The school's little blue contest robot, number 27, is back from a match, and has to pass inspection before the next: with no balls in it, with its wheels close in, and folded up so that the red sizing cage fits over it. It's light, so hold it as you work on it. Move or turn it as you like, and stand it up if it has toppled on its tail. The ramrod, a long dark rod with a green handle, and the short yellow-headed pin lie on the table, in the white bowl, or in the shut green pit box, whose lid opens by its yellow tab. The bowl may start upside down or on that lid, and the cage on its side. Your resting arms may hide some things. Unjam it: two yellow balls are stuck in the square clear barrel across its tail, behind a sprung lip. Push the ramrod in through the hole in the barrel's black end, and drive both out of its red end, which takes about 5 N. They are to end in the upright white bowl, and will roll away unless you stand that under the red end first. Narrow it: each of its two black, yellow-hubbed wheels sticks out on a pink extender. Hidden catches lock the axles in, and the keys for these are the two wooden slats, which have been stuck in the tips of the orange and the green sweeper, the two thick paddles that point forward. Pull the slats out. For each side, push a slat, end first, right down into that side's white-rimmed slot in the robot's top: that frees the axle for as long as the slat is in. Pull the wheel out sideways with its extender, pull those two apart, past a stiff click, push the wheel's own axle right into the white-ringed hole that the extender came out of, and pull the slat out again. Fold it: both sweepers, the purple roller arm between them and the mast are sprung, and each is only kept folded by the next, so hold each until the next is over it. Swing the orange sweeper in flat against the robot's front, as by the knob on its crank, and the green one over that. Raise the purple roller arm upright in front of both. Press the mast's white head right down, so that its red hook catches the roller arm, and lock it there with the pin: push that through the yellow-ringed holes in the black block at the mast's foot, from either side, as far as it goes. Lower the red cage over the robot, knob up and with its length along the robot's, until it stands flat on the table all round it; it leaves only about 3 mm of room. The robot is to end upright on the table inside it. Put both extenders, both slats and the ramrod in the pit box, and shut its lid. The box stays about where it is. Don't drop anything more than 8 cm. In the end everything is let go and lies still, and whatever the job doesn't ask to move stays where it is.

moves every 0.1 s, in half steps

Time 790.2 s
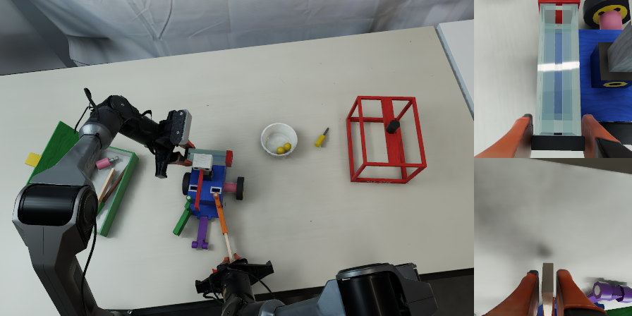C567 R486715276487582556403501476006 L461703336556582494490499400031

R505498476
R505498476
R505498476
R507498475
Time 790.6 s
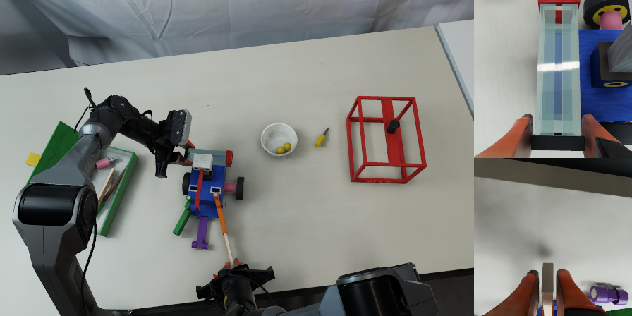C567 R487715274487582556403501476006 L461703336556582494490499400031

R507498475
R507498477
R507498477
R507498479
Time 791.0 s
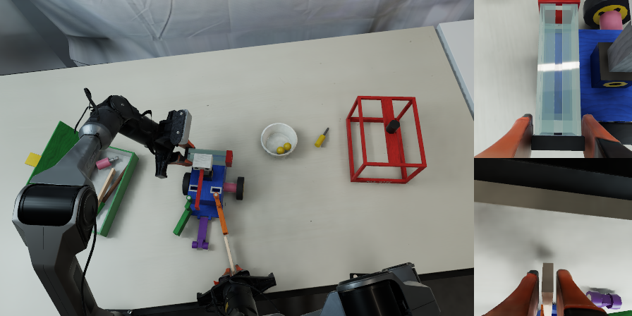C567 R487715270486582555403500476006 L461703336556582494491499400031

R508498483
R508496489
R505496495
R504496497
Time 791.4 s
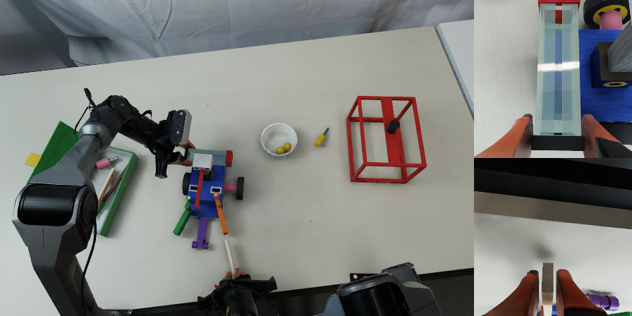C567 R487716269486582555403500476006 L461703336556582494491499400031

R504496497
R504496497
R502498498
hold
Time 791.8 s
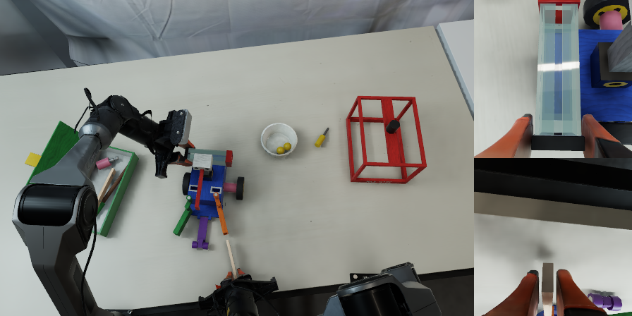C567 R488715269488582556403501477006 L461703336556582494491499400031

hold
hold
R513488510493506509495
R527478522485510518495
R549468539475520535495
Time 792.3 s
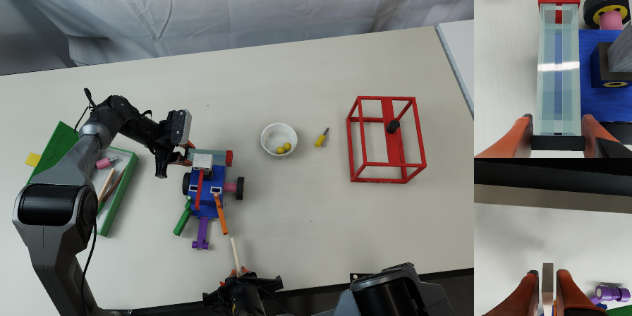C567 R491713270485584553402494481006 L461703336556582494491499400031

R561462555468528546495
R565462559465530552495
R561462555464530556495
R556464548466530558495
